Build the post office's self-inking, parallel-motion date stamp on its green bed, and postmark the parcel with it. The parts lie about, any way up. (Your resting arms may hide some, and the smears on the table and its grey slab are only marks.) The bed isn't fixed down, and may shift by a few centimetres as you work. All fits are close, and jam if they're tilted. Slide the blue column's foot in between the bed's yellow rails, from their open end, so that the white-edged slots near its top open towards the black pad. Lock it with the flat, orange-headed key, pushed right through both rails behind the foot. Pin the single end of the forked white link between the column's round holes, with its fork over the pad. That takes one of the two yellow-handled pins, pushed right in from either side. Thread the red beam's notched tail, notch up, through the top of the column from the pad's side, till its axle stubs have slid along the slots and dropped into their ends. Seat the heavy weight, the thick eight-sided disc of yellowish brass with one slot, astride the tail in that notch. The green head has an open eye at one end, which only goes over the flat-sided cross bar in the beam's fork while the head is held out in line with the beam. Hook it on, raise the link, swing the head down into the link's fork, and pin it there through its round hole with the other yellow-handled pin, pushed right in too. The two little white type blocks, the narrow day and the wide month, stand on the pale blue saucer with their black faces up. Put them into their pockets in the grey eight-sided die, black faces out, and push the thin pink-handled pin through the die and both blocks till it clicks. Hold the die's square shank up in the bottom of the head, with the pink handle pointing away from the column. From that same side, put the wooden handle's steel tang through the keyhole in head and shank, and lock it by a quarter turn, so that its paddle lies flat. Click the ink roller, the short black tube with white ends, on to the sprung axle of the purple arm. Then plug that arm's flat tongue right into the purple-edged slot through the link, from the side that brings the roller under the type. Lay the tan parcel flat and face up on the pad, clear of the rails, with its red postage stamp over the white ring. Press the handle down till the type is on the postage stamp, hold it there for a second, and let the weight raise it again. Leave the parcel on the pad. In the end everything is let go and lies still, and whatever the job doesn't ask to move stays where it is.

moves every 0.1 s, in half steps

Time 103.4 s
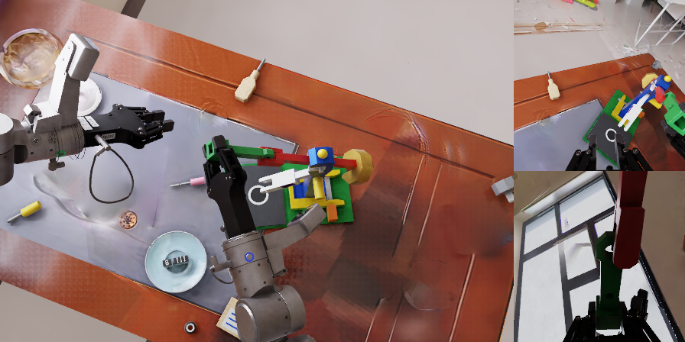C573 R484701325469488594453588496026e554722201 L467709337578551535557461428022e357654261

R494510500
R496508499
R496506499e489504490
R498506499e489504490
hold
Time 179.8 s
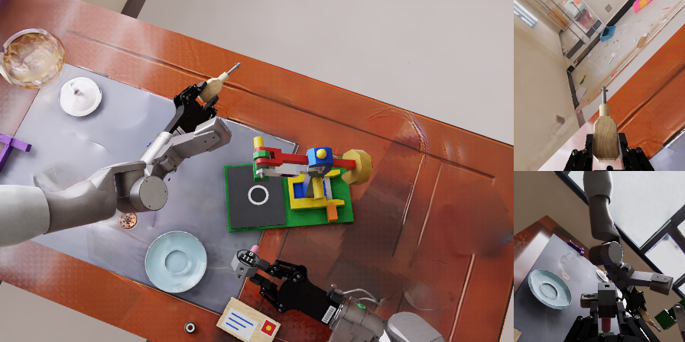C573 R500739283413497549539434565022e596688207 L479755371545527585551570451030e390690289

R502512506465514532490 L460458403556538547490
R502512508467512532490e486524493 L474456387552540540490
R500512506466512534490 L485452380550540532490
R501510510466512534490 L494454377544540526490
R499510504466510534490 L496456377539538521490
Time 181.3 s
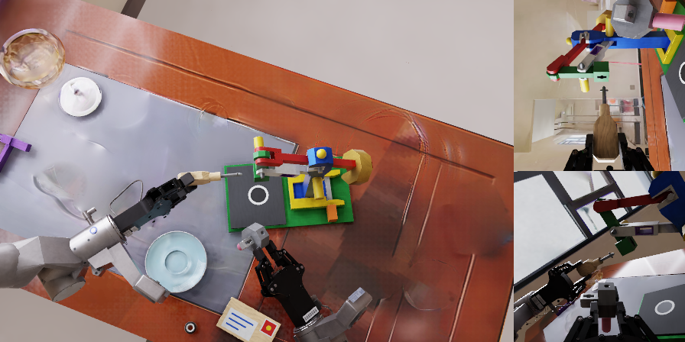C573 R503744294449483584564559550021e585702205 L475735320583498556502600499030e370676278

R504510507474514542490
R500508506476514542490
R498508507476514542490
R498506507476514542490e468528457
R498506507478516543490e462530452
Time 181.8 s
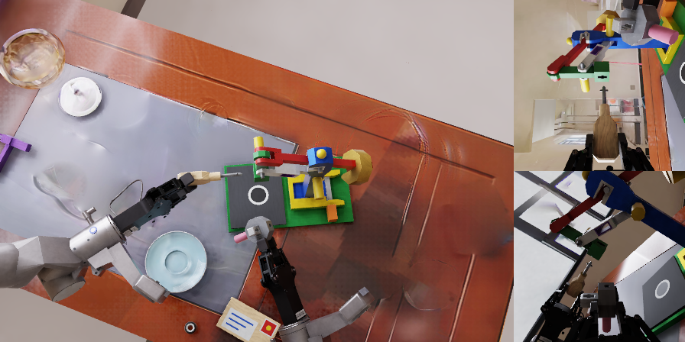C573 R505746297468487594540588526021e579709197 L475735320583498556502600499030e370676278

R503508505478520543490
R499508504480520542490
R498504507480520542490
R496506524482520540490
R496508540483520538490e445530488
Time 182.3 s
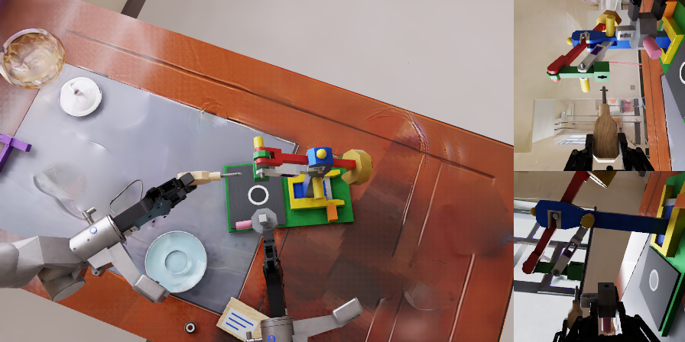C573 R506748302489497599507600503021e569715193 L475735320583498556502600499030e370676278

R494506570492512523490e446528514
R494510588496506509490
R497506582
R497500565
R497500534
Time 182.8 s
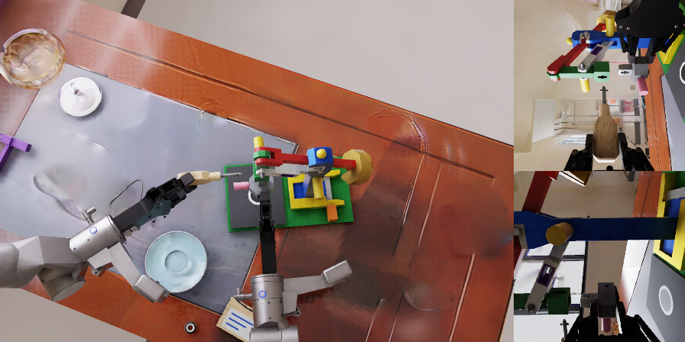C573 R505750319494500600500600500021e560720200 L475735320583498556502600499030e370676278

R499498513
hold
hold
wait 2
R499494496502498499490
R498488494
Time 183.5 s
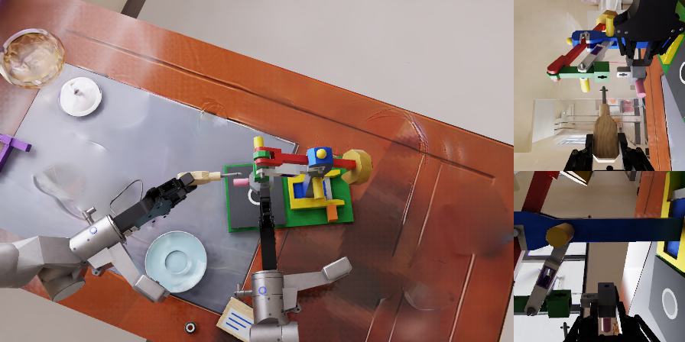C573 R504749320494500600500600500021e560720201 L475735320583498556502600499030e370676278

R498488494
R499490496
R499488498
R500490500
R500492500
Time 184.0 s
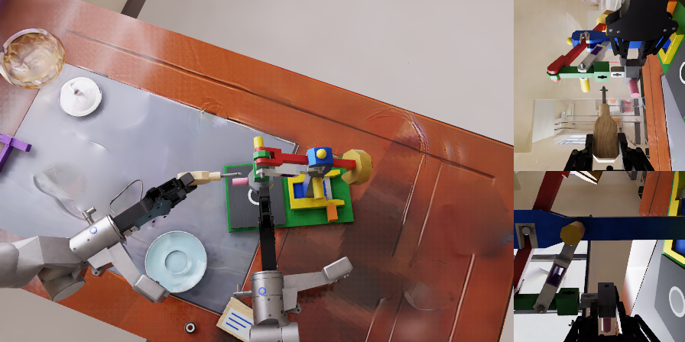C573 R504747320493499600500600501021e561719201 L475735320583498556502600499030e370676278

R502494499
R499492498
R499490498
R499488498
R502486499
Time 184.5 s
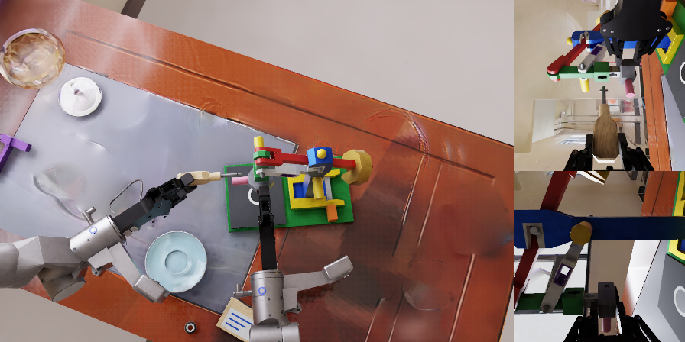C573 R504745319493500600500600500021e562719201 L475735320583498556502600499030e370676278

R500486500
R500488500
R499486498
R501484498
R501488498
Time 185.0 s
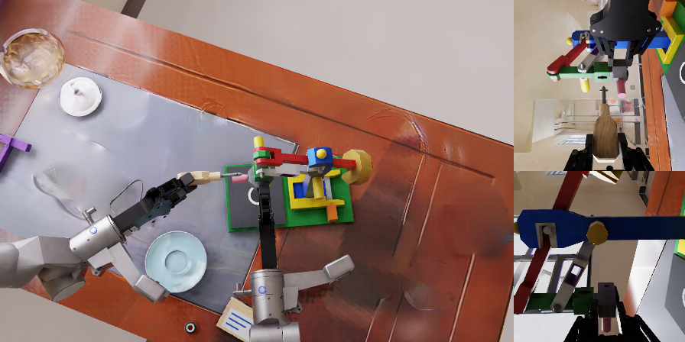C573 R504742319493499600500600501021e563718201 L475735320583498556502600499030e370676278

R502492499
R500494500
R500494500
hold
hold
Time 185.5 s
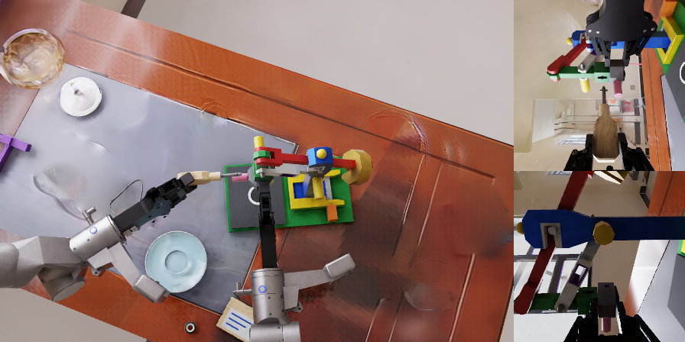C573 R504740319493499600500600501021e564718201 L475735320583498556502600499030e370676278

hold
L504500501
L511498503502502499490
L513498503
L514498505
L514498505
L511498503501500502490
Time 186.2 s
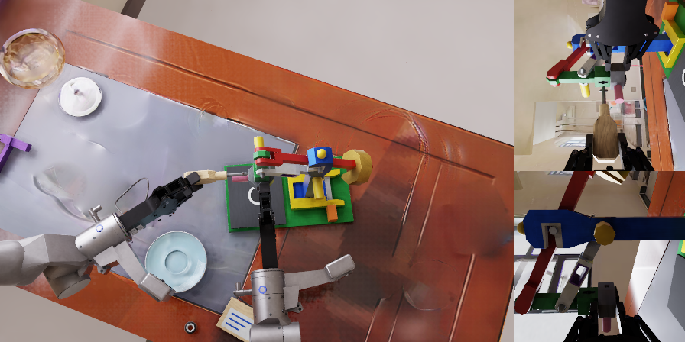C573 R504740319493499600500600501021e564718201 L478735321583498555502600500030e371677279

L509498504
L511498501
L511498501
L509498502
L507498502
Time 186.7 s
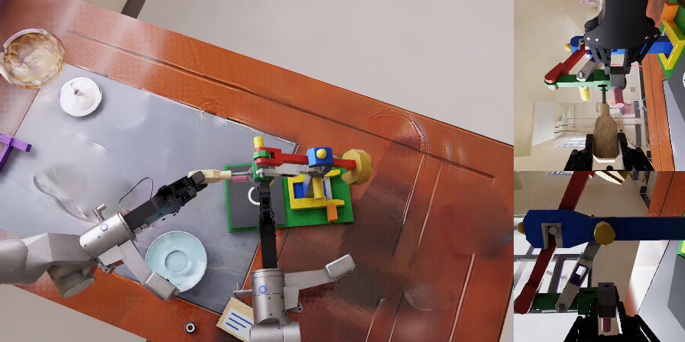C573 R504740319493499600500600501021e564718201 L480735321583499555501600500030e372677280

L509500502
L511500501
L511500503
L513500503
L515500502
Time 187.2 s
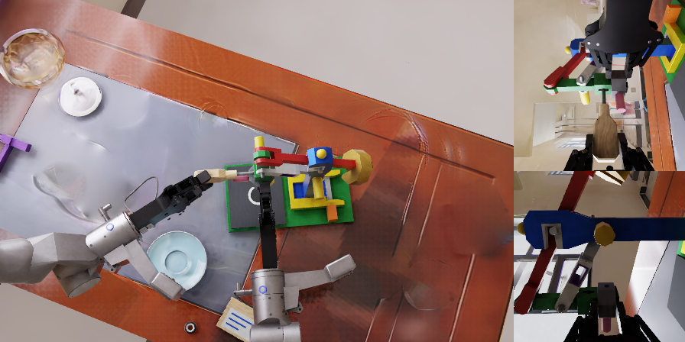C573 R504740319493499600500600501021e564718201 L483734321583499555501600500030e373679281

L515500502
L515500502
L515500502
L515500502
L515500502
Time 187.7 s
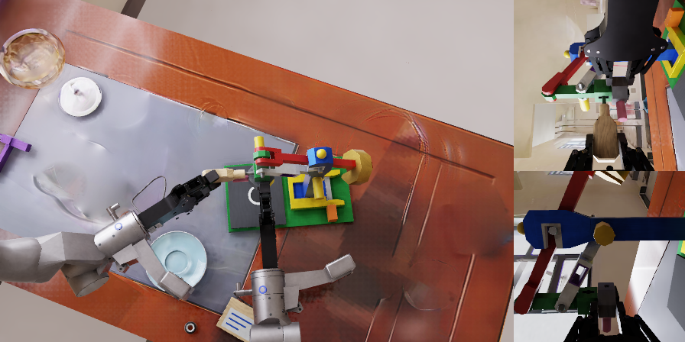C573 R504740319493499600500600501021e564718201 L486734321583499555501600500030e374680282

L515500502
L515500502
L515500502
L511500503
L509500502
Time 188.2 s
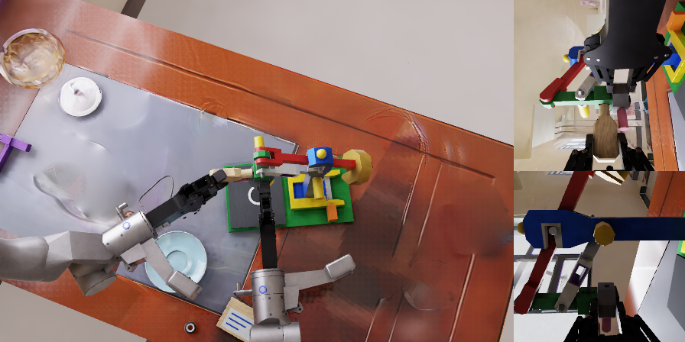C573 R504740319493499600500600501021e564718201 L489734322583499555501600500030e376681283

L505500503
L502500501
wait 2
L504502501
L506502500499502498490
L504500501
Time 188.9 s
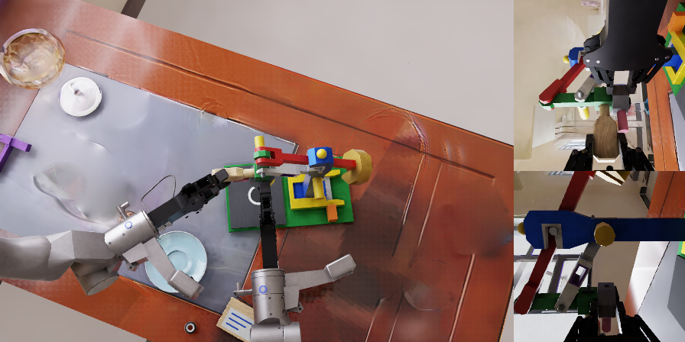C573 R505740319493499600500600501021e564718201 L490734322584498555502600500030e377682283

hold
hold
hold
L500500500483500498490
L500500500466500497490
L500498500462500498490
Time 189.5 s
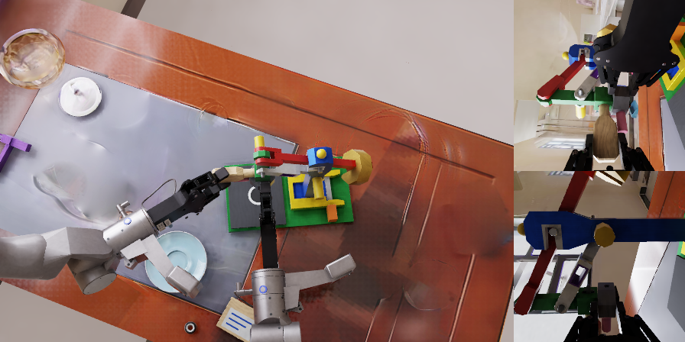C573 R505740319493499600500600501021e564718201 L490735322584505554504599484030e375679282

L500496500462502498490
L500496500462502498490
L500496500464500497490
L500496500464500497490
L500496500462500498490
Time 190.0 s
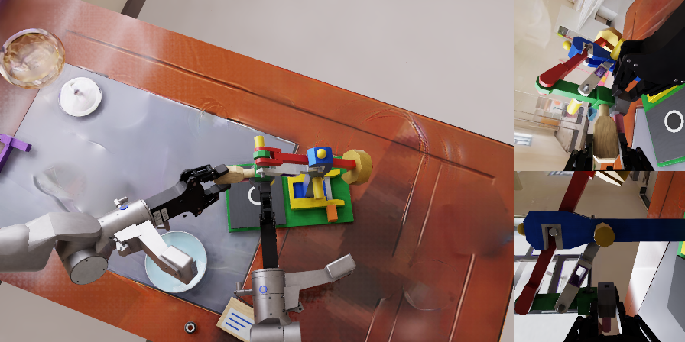C573 R505740319493499600500600501021e564718201 L490735322584522549506587451030e370673281

L501494502462500498490
L501494502464502497490
L499494502464502497490
L499494502464500497490
L501494502464500497490
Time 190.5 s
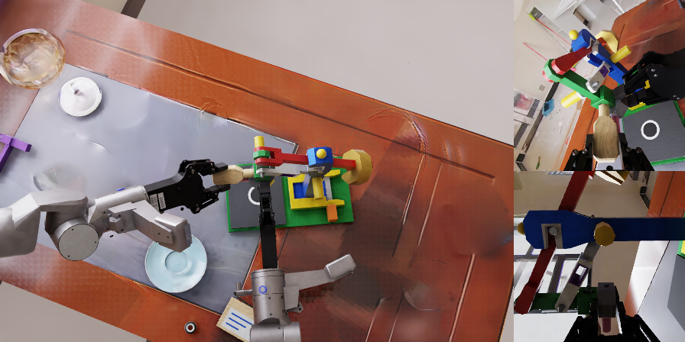C573 R504740319493499600500600501021e564718201 L490734322585536538507564423030e367668279

L501494504464500497490
L501494504464500497490
L501496504466500497490
L501496504465500495490
L502496506464500495490
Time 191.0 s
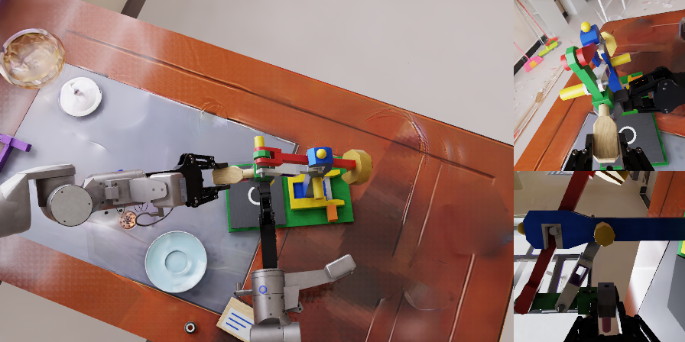C573 R504740319493499600500600501021e564718201 L490734322587544524509533406030e367665279

L500496506464502497490
L502496506464502497490e502508501
L502496506464500497490e505510503
L502496506464498497490
L502496506481500499490
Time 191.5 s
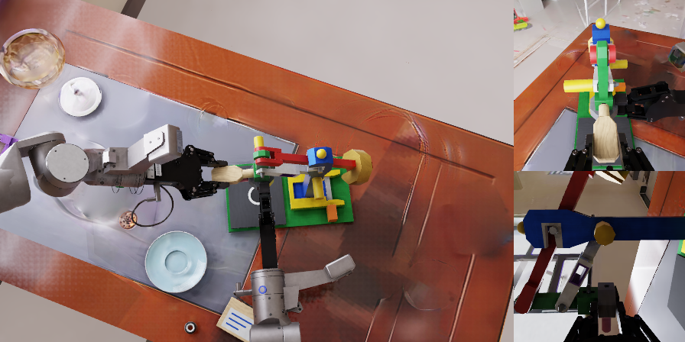C573 R504740319493499600500600501021e564718201 L490734322588547508509500400030e368666280

L502496506
L502498506
L501498504
L501498504
L501498504
L501498504
L501498504
L501498504
L501498504
L501498504
R499500498500498500514 L499498504500500500514
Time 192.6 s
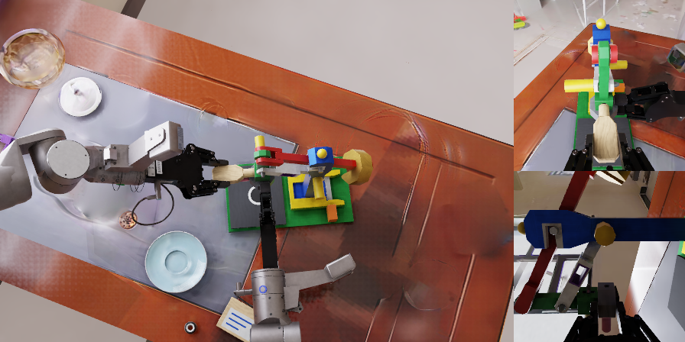C573 R504740319493499600500600501022e564718201 L490734323588547507508500400031e368666280

R499500498500498500508 L499498502500500500508
R502502499500500500505 L500500500500500500505
R506502500 L498504494
R506504500 L498504494
R506504500 L498504494
R507504481 L496486493
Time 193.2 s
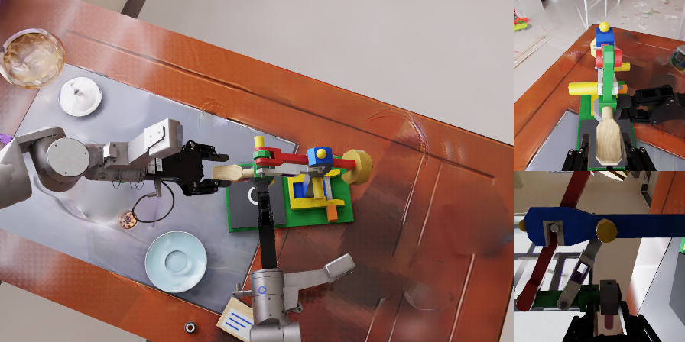C573 R504740319492499600500600501030e564718201 L490733323588547508509500400038e368666280

R508504461 L492466494
R506510445502496493500 L462464506503502505494
R503512439505490488500 L433476514507506513494
R493520444512472474508 L399492525510508520500
R481524451520458459508 L382496529512508524500
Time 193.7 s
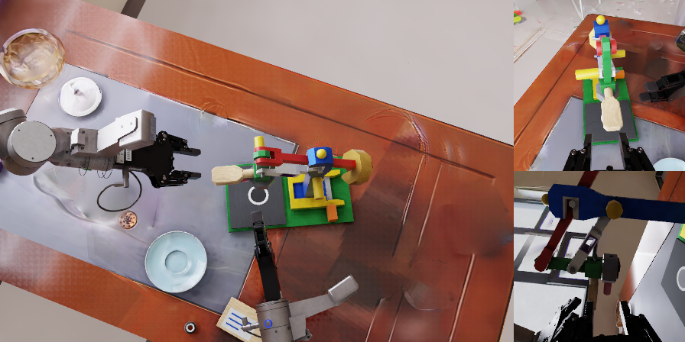C573 R500741305476492597512599511034e572714195 L475727325583555505502506400033e362659273

R489532457524454450505e552466501 L369500537513508526500
R487530458526452450500e545466507 L367498535513510526500
R489530459526454452500 L365504538515508525500
R488528462526452452500 L367510535513508526500
R488528462526452450500 L368524533511508526500
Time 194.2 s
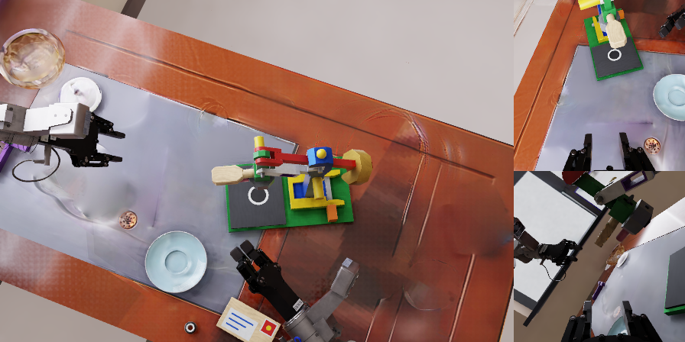C573 R493747292431491572538579547037e583705199 L442729334569572505489517402033e357653263

R488526464528452449500 L370532534513508526500
R486524462528452451500 L373544529513508526500
R488522464528452451500 L377554527511508524500
R486520464529452453500e520472528 L378566524508508523500
R485516467529452453500e514474529 L382574523508508523500
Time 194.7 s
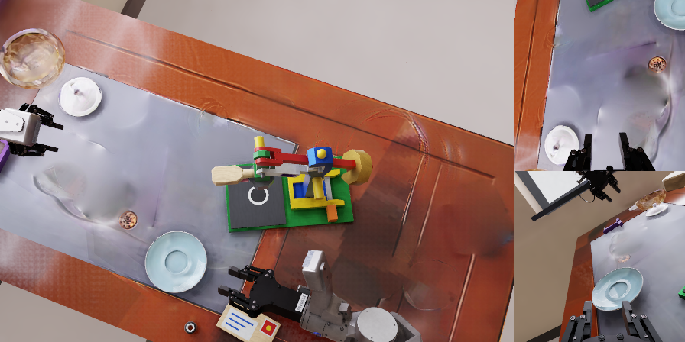C573 R486755279407516532535545582037e589697208 L411741342553584510476526407033e357652262

R483516467527454454500 L383576521508508523500
R483514465529452455500 L385576520508506523500
R480514464529450455500 L395568518508506521500
R478514464529450455500 L407562514505506519500
R476510465528452457500 L428548511504504515500
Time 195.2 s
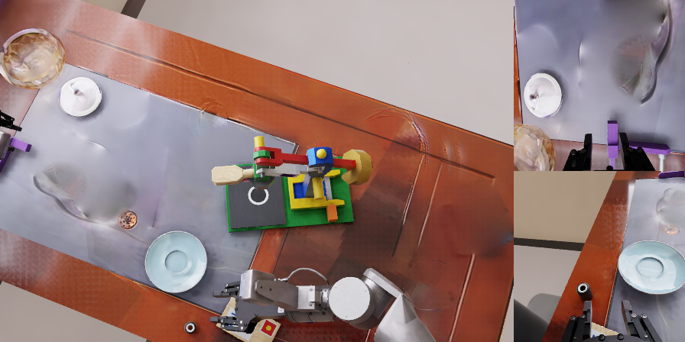C573 R481762268415553498505512599037e590691219 L385757348538591515464529411033e359656267

R476510465525454460500 L444538507503504512500
R481506474520464468500 L469522500500502506500
R485504481517472477500 L486510495
R492500492508486490500e490502515 L497504495
R496496499e496506499 L497504495
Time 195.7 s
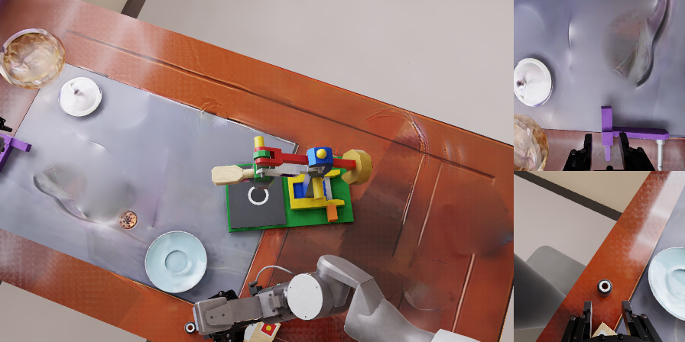C573 R478764262431571487481500598037e587688229 L380760349535593515462529412033e360657269

L497504495
L498504494
R503500503 L498504494
R503500503 L498504494
L497504495
L497504495
L497502495
L497502495
L497502497
L497502497
L497502497
L497502497
L497502497
L497502497
hold
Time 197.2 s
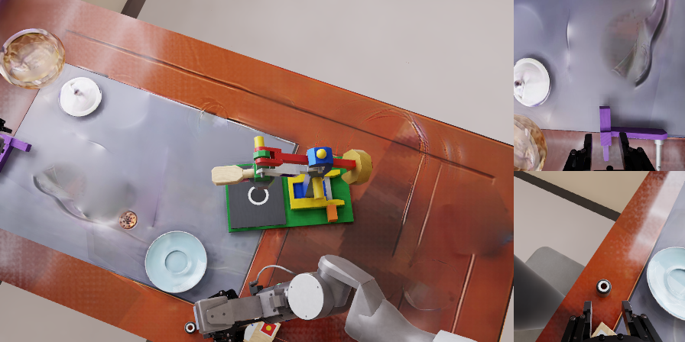C573 R478764262430570487482500598037e587688229 L380760349534593515462528412033e360658269

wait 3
R489510497501498498500 L506514500
R478520494 L513528501501500498500
R472524489 L517536502
R476526488 L515538500502502499500
R479522491 L513532503
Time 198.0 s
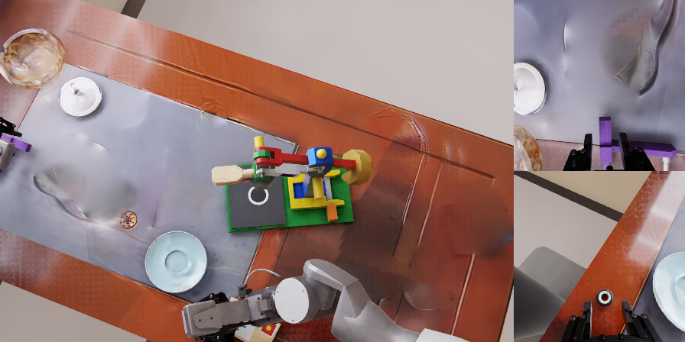C573 R474768261431571487481500598037e584691231 L382766349536592516463530412033e361660271

R481520493 L511526501
R482518494 L509522504
R483518492 L510522506
R488514495 L507518504
R493510496 L505512503
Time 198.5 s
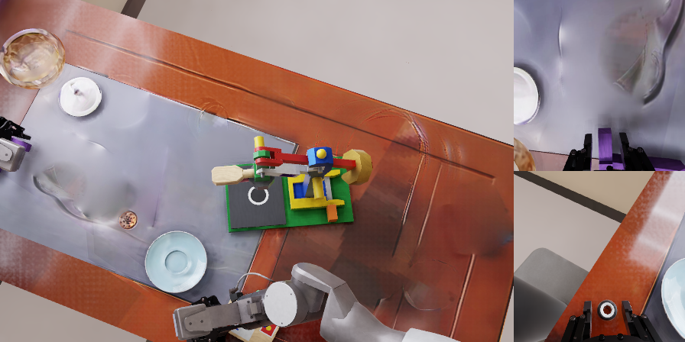C573 R470772260431571487481500598037e581694232 L385772350536592516462530412033e363663274

R495504497500498500472 L502506501500500500474
R497502497500498500472 L501502502500500500474
R499500498500498500482 L501500502500500500485
R499500498500498500487 L502500501500500500491
R499500498499500498487 L502502501500500500491
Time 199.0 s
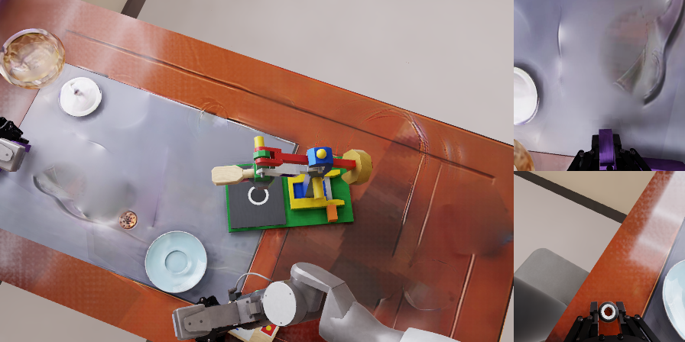C573 R469772260431571486481500598022e580694232 L385772350536592516462530412016e363663274

R499500498499500498487 L502502501500500500492
hold
hold
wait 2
R500480500 L502480499
R500460500 L502460499
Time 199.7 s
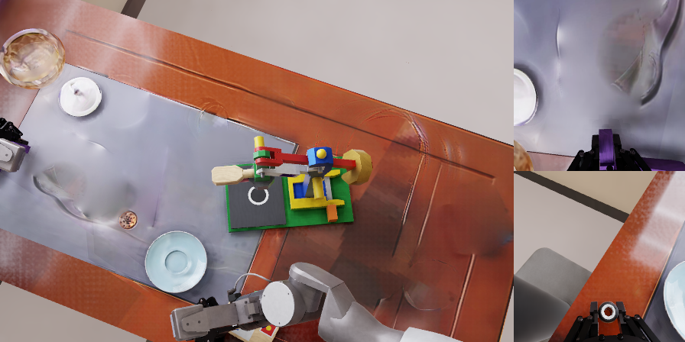C573 R469770259432572486481501598022e582694231 L385771349536592515462528412016e363662273

R513452517506516509490 L518438497501500496490
R527456532510530514490 L535432491501500489490
R546474540511546520490 L564426477501502481490
R552484548515558527490 L585424463500502475490
R561498544512562528490 L600420455497504472490
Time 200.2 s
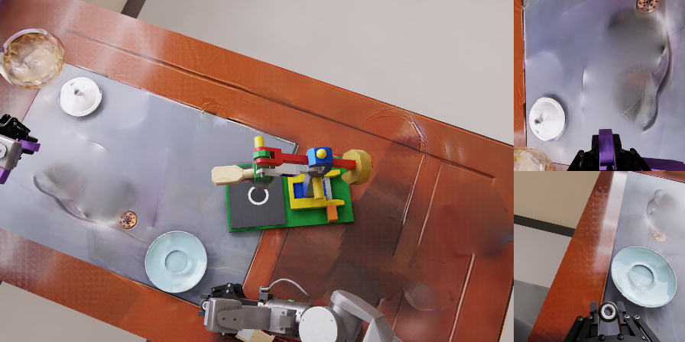C573 R478761271422558522519488597022e591692215 L399753343549586513467533412016e358654265

R559500544511560526490 L601418452497504472490
R557498543511558526490 L602416454499504471490
R554498541511558526490e491524428 L601416452499504471490
R546504531509546518490e486524446 L601418451499502471490
R532506518506534515490 L603418450497502472490
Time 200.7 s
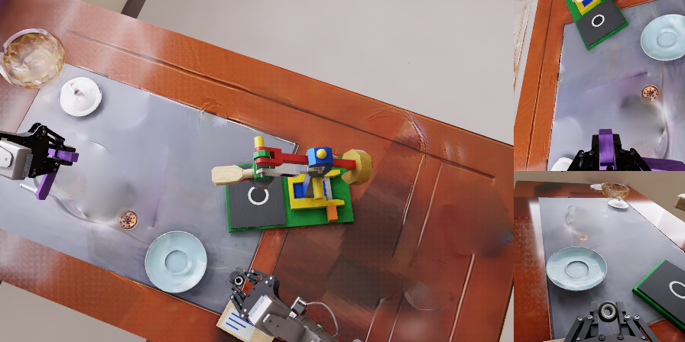C573 R491760283433537564565487575022e591696198 L425733330570571510474537411016e355648256

R517504510502518508490 L606426447496504470490
R504504499 L610434446498504468490e500480492
L615452443497504466490e503486505
L617470434495506466490
L622488430495506466490
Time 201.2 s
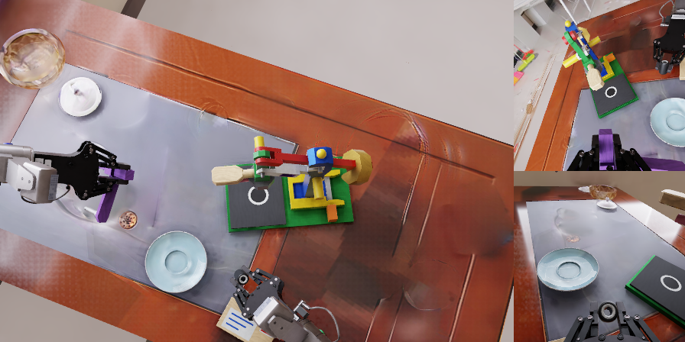C573 R493760284435535567569488572022e591697196 L454720317588547507484542411016e356647256

L625502432493504465490
L624514430493504465490
L622522430493506465490
L622524428493506465490
L621526433493504465490
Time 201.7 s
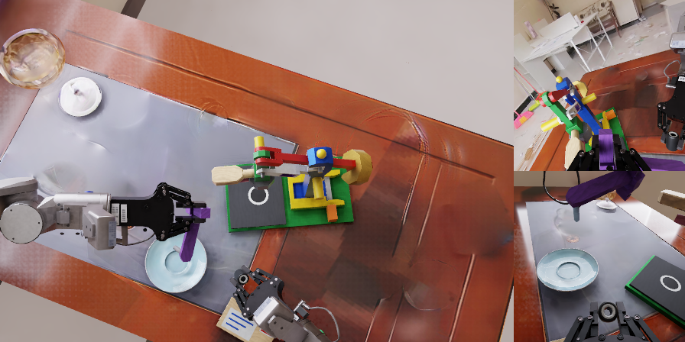C573 R493760284435535568569488572022e591697196 L485723301599516503496542409016e362663271

L610524438492504469490
L599524443492506471490
L576516457496504478490e549590514
L558514468498502484490e537574498
L530504488497498490490
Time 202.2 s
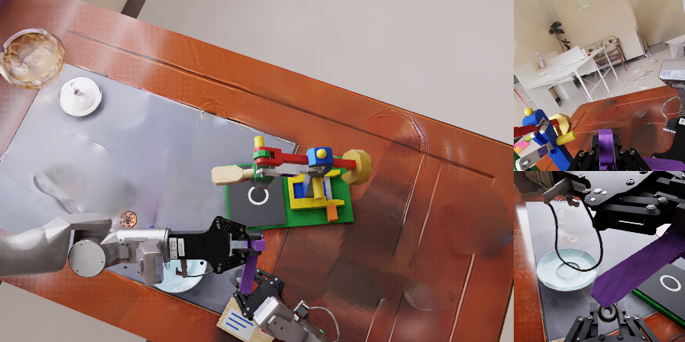C573 R493760284435535568569488572022e591697196 L505728290600496500501538408016e374684278

L509502496
hold
L501498502
L502496501
L502496501
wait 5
R495496497501496502490
R493492496503492503490
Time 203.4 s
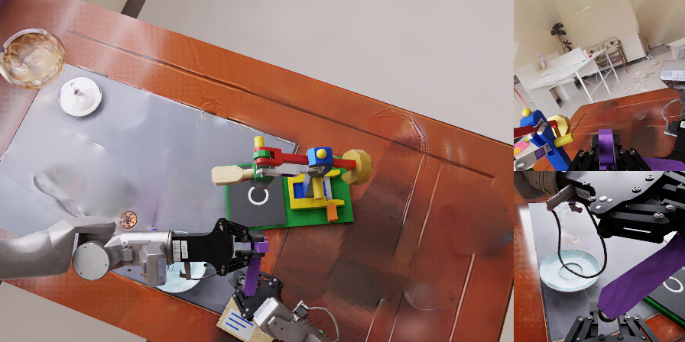C573 R492759283434534566567489573022e591697196 L506728290600496500502538407016e375686278

R496494499502494501490
R502496499
R503492497
R501492496
R501494498
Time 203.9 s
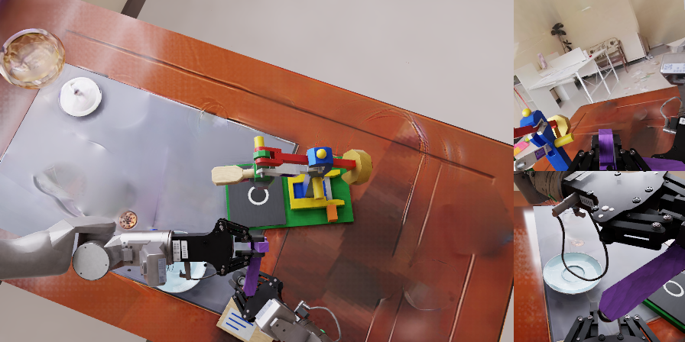C573 R492758282432534566566489574022e592696196 L506728290600496500502538407016e375686278

R501494498
R501494498
R501490498
R503488497
R503486497
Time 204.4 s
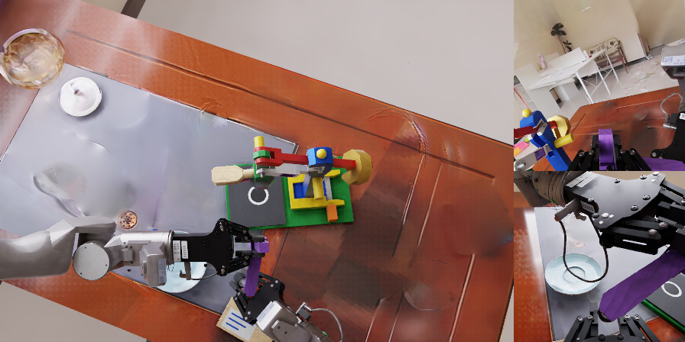C573 R493756281432534566566489574022e593694195 L506728290600495500502538407016e375686278

R503486495
R503488497
R503488497
R503486495
R503488495
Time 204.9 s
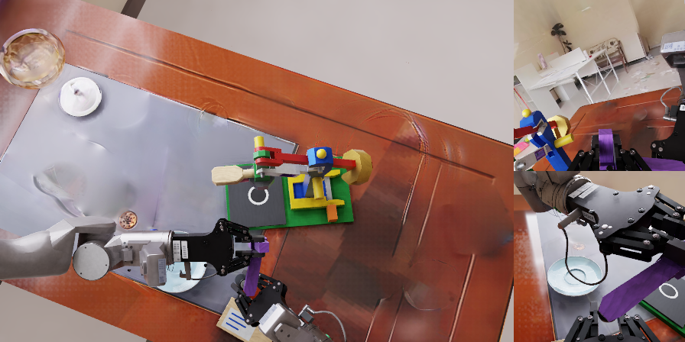C573 R493753280432534566566489574022e594692193 L506728290600495500502538407016e375686278

R503488497
R503488497
R503488497
R503488495
R503486495
